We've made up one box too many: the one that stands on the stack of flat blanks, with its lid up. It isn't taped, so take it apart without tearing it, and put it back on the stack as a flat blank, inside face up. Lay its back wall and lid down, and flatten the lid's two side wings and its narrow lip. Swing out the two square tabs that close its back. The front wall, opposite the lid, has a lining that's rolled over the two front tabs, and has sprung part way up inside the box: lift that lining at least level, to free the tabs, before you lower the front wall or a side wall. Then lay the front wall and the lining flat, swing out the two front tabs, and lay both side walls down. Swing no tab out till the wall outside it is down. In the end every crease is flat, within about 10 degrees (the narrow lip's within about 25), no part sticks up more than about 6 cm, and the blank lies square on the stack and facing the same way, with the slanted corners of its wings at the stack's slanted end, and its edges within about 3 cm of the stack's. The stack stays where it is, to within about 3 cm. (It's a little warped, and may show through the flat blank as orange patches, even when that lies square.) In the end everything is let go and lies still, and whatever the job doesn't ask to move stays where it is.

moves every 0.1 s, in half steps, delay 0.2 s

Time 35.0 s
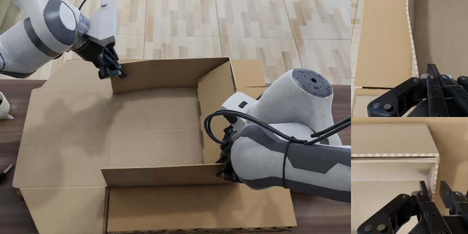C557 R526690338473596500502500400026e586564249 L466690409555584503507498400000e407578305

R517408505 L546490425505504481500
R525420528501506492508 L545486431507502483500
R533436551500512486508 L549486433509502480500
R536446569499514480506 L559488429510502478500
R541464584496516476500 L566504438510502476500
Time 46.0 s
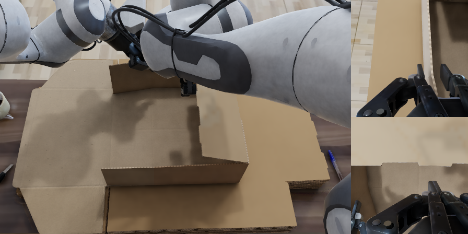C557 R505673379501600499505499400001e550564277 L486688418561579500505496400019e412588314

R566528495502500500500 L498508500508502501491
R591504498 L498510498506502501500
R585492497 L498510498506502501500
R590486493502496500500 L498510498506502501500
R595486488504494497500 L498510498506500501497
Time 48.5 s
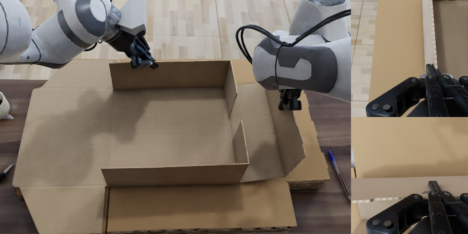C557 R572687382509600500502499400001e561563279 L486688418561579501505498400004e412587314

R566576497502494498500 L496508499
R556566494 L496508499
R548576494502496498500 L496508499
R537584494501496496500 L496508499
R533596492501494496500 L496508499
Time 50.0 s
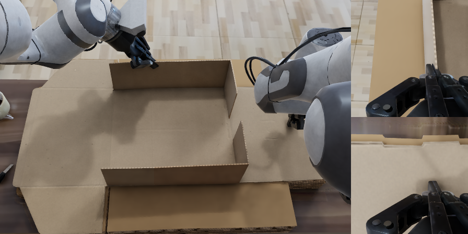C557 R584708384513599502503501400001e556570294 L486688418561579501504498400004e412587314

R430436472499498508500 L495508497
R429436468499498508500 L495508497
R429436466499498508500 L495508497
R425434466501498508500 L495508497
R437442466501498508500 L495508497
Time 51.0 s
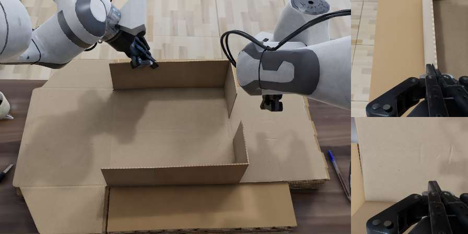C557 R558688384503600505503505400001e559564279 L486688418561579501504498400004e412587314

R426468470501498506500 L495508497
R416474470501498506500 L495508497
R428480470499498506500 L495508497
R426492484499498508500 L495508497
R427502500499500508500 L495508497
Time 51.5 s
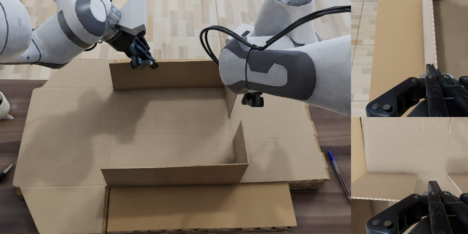C557 R544682383499600507504507400001e560562275 L486688418561579501504498400004e412587314

R422508516501500508500 L495508497
R443520546503500508500 L495508497
R466532571503500508500 L495508497
R489542589503500506500 L495508497
R501540579 L495508497
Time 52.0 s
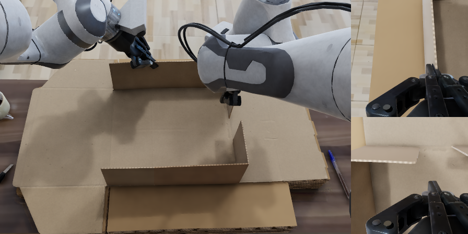C557 R530682384493600507503507400001e556563277 L486688418561579501504498400004e412587314

R536528557506496501500 L495508497
R564516531508494501500 L495508497
R588504513511496502500 L495508497
R571496502509496503500 L495508497
R572496504511496502500 L495508497
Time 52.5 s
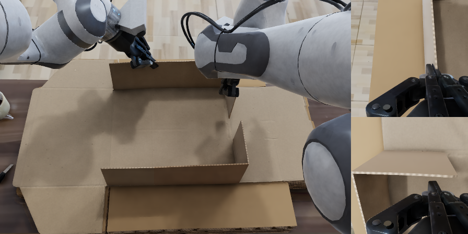C557 R534688396492599509502509400001e551567286 L486688418561579501504498400004e412587314

R570496508513494502500 L495508497
R580496517513494502500 L495508497
R567496511511496502500 L495508497
R565498525511496502500 L495508497
R562500540510496500500 L495508497
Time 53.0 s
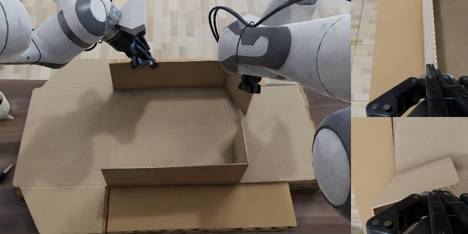C557 R548688400491599514502515401001e554567288 L486688418561579501504498400004e412587314

R562502554512496500500 L495508497
R554504554510496498500 L495508497
R542504558510496498500 L495508497
R530504556508496499500 L495508497
R521504553508496499500 L495508497
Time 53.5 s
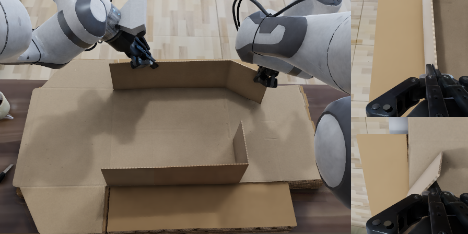C557 R558687407490598520501520402001e555568291 L486688418561579501504498400004e412587314

R516504548508494499500 L495508497
R513504542506494499500 L495508497
R512504536506496499500 L495508497
R511502531506496499500 L495508497
R511502529504496501500 L495508497
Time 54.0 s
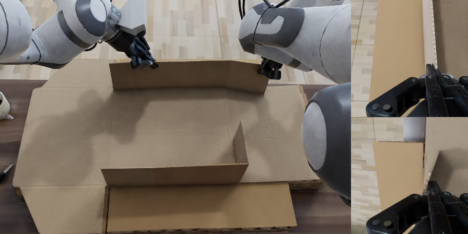C557 R561687414491597523501523403001e555571296 L486688418561579501504498400004e412587314

R511502527504496501500 L495508497
R511502527504496501500 L495508497
R509502519504496499500 L495508497
R506502513 L495508497
R503500508 L495508497
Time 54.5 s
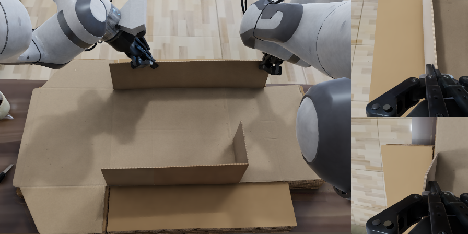C557 R563688419491597524501524403001e554573298 L486688418561579501504498400004e412587314

R503500506 L495508497
R503500506 L495508497
R503500504 L495508497
R503500504 L495508497
R503500504 L495508497
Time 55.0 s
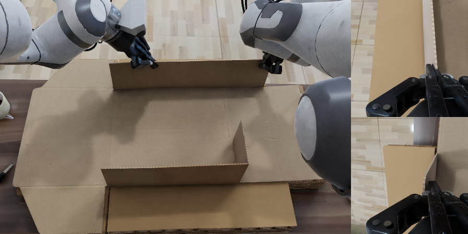C557 R563688419491596525502525403001e554573299 L486688418561579501504498400004e412587314

L495508497
L495508497
L495508497
L495508497
R478500477496500501500 L495508497
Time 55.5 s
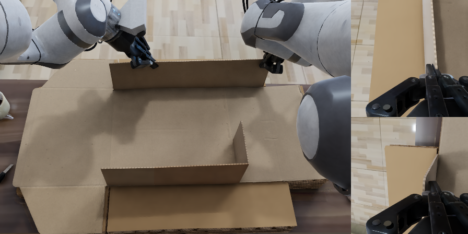C557 R563688420491596525503526403001e555573299 L486688418561579501504498400004e412587314

R458500455492500499500 L495508497
R440500433488500500500 L495508497
R448500432488500500500 L495508497
R447494416486502498500 L495508497
R447490406484502499500 L495508497
R441488393480502499500 L495508497
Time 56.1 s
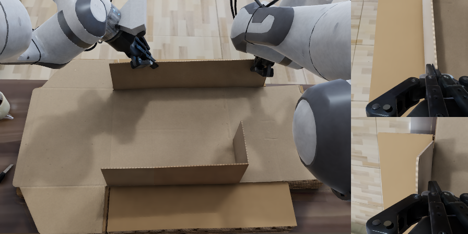C557 R556689417490597523505523403001e553573298 L486688418561579502504498400004e412587314

R453486407484502499500 L495508497
R453486405484502499500 L495508497
R450488401484504499500 L495508497
R445490392482504499500 L495508497
R456490408484504499500 L495508497
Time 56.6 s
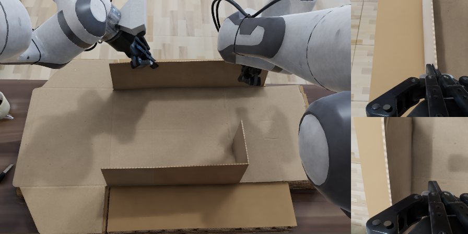C557 R546689406490598516505516401001e553570292 L486688418561579502504498400004e412587314

R455488406483502497500 L495508497
R457488402483502497500 L495508497
R449488393481502497500 L495508497
R462488407485504496500 L495508497
R474488399485504496500 L495508497
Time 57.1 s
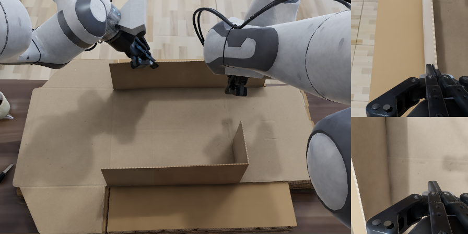C557 R534689394490599507506507400001e553567287 L486688418561579502504498400004e412587314

R485490389485504496500 L495508497
R489490376483502495500 L495508497
R494488395485502496500 L495508497
R504486392485502496500 L495508497
R514486384485504496500 L495508497
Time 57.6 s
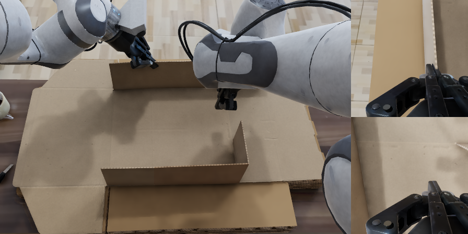C557 R529689382490599500506501400001e554565281 L486688418561579502504498400004e412587314

R521488373483504495500 L495508497
R520488391487502496500 L495508497
R544488423485502496500 L495508497
R571488453483502495500 L495508497
R578490472483502495500 L495508497
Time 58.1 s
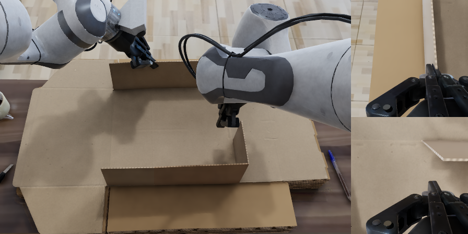C557 R529689367490599492506493400001e558562274 L486688418561579502504498400004e412587314

R593490474481500495500 L495508497
R599490473479498496500 L495508497
R589492472481498495500 L495508497
R589494462481498493500 L495508497
R591496452479498494500 L495508497
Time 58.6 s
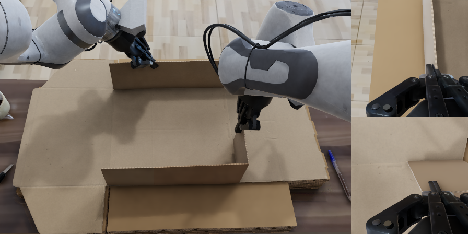C557 R543688364489598483505484401001e561562273 L486688418561579502504499400004e412587314

R583496449479496494500 L495508497
R580496437479496494500 L495508497
R578494426477496494500 L495508497
R570494425479498494500 L495508497
R551496410481498495500 L495508497
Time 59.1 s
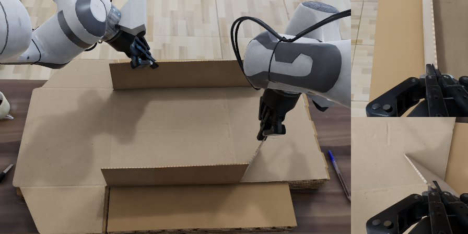C557 R556688358491596473506474404001e563562273 L486688418561579502504499400004e412587314

R532496393483498495500 L495508497
R519498377483498497500 L495508497
R511494390487498498500 L495508497
R502506392491500497500 L495508497
R493518392495502497500 L495508497
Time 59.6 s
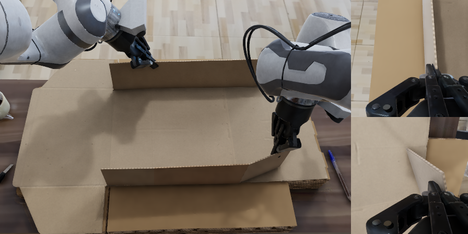C557 R562690347492593465506465406001e565561271 L486688418561579502504499400004e412587314

R492520406 L495508497
R496534407 L494504501502500500540
R501548411 L493500505502500500540
R506560406 L492496510502498500540
R506550418 L493494509502498498540
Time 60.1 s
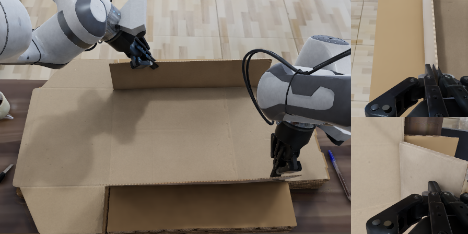C557 R560694335491592462507462408001e567561265 L486688418561579502504499400012e412587314

R507558426 L496492513500498498540
R507564434 L499492516500500498539
R507578436 L500492522500500498529
R507562446 L501492520500500498519
R507548458 L502496526500500498509
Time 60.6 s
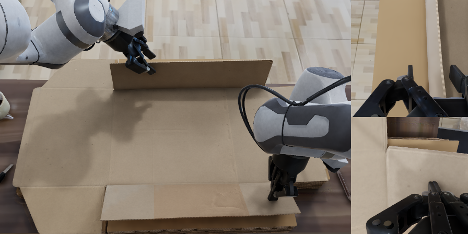C557 R560705325492593463507464407001e567561264 L485688419561580503505500400060e412588314

R503534471 L505498530
R501522480 L504502556504498501500
R501516480 L504504583509496505500
R501514480 L505506586509494505500
R501514480 L500518595511492506500
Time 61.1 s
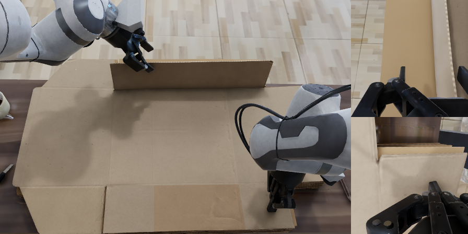C557 R561712321493593463506463407001e566561268 L484688424559580505505503400075e413590316

R501514480 L497532600514490508500
R501514480 L494536594514490508500
R501514480 L487552590516488507500
R501514480 L484562584516488507500
R501514480 L480564574513490506500
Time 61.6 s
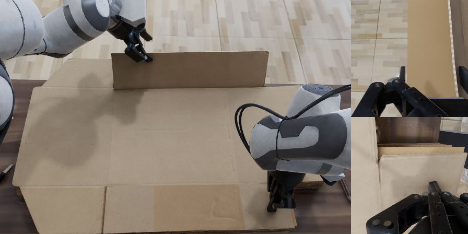C557 R561712321493593463506463407001e566561268 L482692436555582513506512401075e415597321

R501514480 L482564560511492506500
R501514480 L482560548511492506500
R501514480 L484552537509494505500
R501514480 L487542531509496505500
R501514480 L490532526507498503500
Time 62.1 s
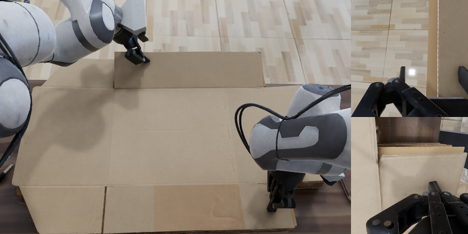C557 R561712322493593463506463407000e566561268 L479704445550584523510520403075e417605325

R501514480 L492526524507498503500
R501514480 L494520521
R501514480 L493520519
R501514480 L493522517
R501514480 L493524516
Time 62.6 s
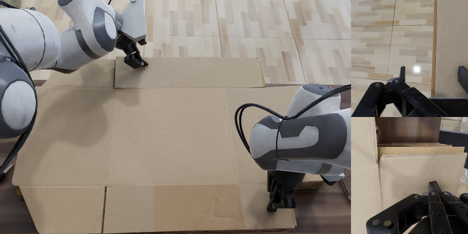C557 R561712322493593463506463407001e566561268 L478708447548584525510523403075e418607327

R501514480 L495522515
R501514480 L495516515
R501514480 L496512515
R501514480 L496512515
R501514480 L496512515
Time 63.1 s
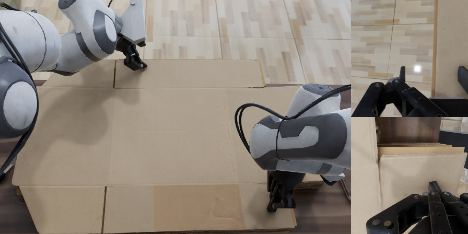C557 R561712322493593463506463407000e566561268 L477710447548584526510524403075e418608327

R501514480 L496512515
R501514480 L496512513
R501514480 L497512509
R501514480 L497512505
R501514480 L499512504
R501514480 L499512504
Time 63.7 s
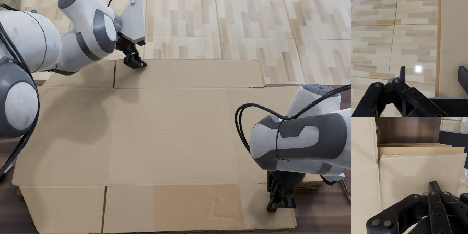C557 R561712322493593463506463407000e567561266 L477710448548584527511524404075e418608327

R501470480 L499468504
R501424480 L498422502
R512380486498500500540 L489380486500498500513
R525342494500500500540 L481346463496500501513
R534324498502502498540 L473330438492500499510
R529368491502504498540 L474374431490498500500
R533372490501504496540 L468378420488496500500
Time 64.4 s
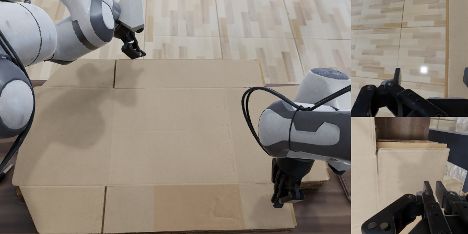C557 R562698323492592462508462408018e570560258 L476696451548582530510529405088e418604325

R536372488499502494540 L469380412488496500500
R541358493497502492540 L468366406487496498500
R535390492497502492538 L473394417487496498500
R526430487497504492528 L480432430489496498500
R519470479497504492519 L488470443489496498500
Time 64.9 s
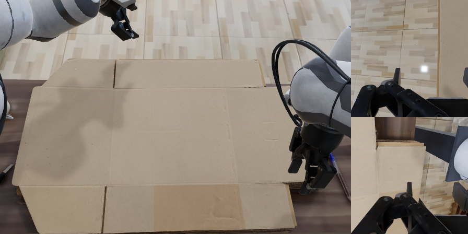C557 R567674326490593463508464407064e574562242 L472673445548582530510529405088e415589315

R514490475494502491510 L496494454489496498500
R514496475494502491500 L499500460489496498500
R512496476494502491500 L500496465489496498500
R509496480497502494500 L499490472491498497500
R504496487 L498486478
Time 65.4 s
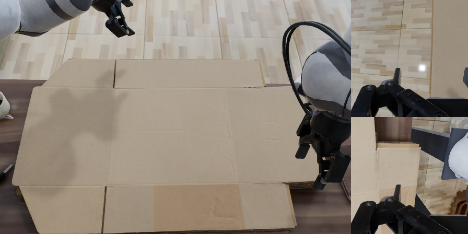C557 R569668326491592463508464407087e575562239 L470668440547583529510527404088e414583310

R501496492 L498488488
R499498494 L497496494
R497502494
R497504496 L503504504
R498504498 L503504506
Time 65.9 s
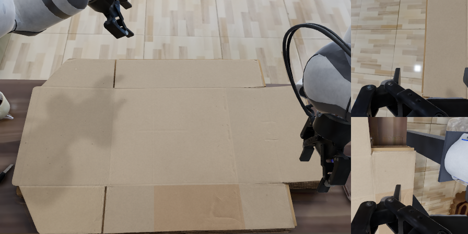C557 R570667324493592462506462408087e575563238 L470666437548584526511524404088e414581308

L503502506
R499502504 L503502506
R501502504 L503502506
R501500506 L503502506
R501500506 L503502506
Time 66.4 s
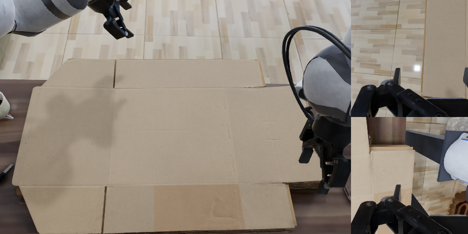C557 R570668323493592462506462408087e575563237 L470666436548584526511524404088e414581308

R501500506 L503502506
R501500506 L503502506
R501500506 L503502506
R501500506 L503500506
R501500504 L503500506
L503498506
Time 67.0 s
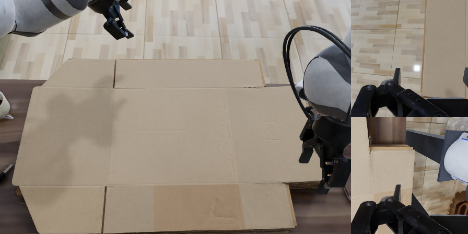C557 R570668323493592462506462408087e576563237 L470667436548584526511523403088e414581308

L503498506
L503498506
L503498504
hold
hold
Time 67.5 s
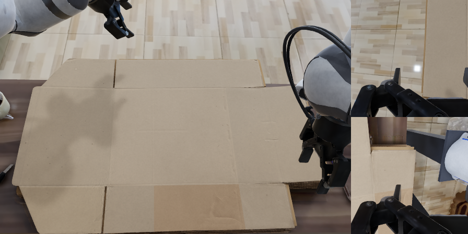C557 R570668323493592462506463407087e576563237 L470666437548584526511524404088e414581308

hold
hold
hold
hold
hold
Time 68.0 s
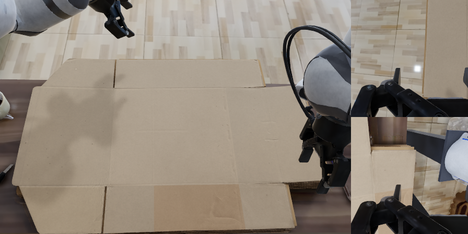C557 R570668323493592463506463407087e576563237 L470666437548584526511524404088e414581308

hold
hold
hold
hold
hold
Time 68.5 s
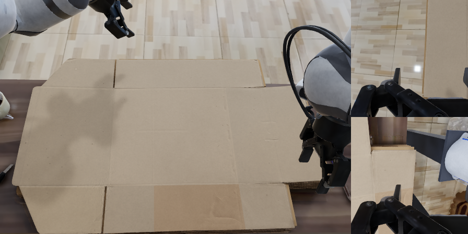C557 R570668323493592463506463407087e576563237 L470666437548584526511524404088e414581308

hold
hold
hold
hold
hold
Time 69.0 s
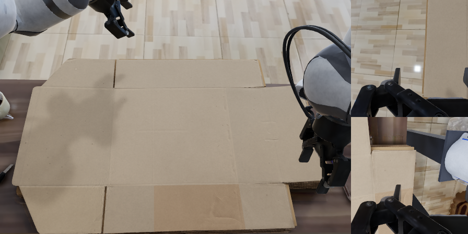C557 R570668323493592462506463407087e576563237 L470666437548584526511524404088e414581308

done
